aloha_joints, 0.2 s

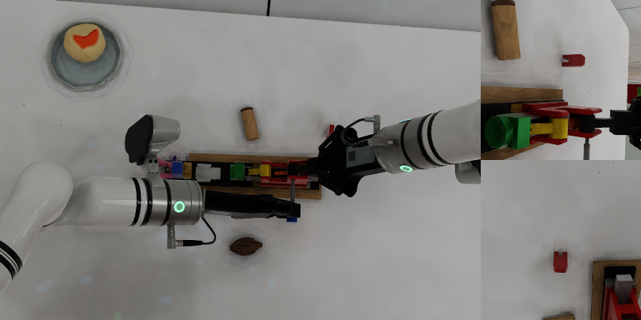R joints 54 78 27 73 114 -43 -69, 328 -74 87, -1 53 -85, -100 -2 0, 8. L joints -19 -113 -63 -58 -106 54 195, 270 -40 65, 2 -87 -49, 1 -49 87, 14. Camera 159 19 910, 21 1 -98, 5 -100 0
[-0.333, -1.968, -1.104, -1.010, -1.843, 0.934, 3.410, 0.22, 0.941, 1.366, 0.475, 1.272, 1.995, -0.743, -1.207, 0.13]

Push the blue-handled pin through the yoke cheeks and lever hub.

[-0.373, -1.952, -1.074, -0.972, -1.908, 0.919, 3.432, 0.00, 0.940, 1.367, 0.477, 1.268, 1.997, -0.745, -1.211, 0.00]
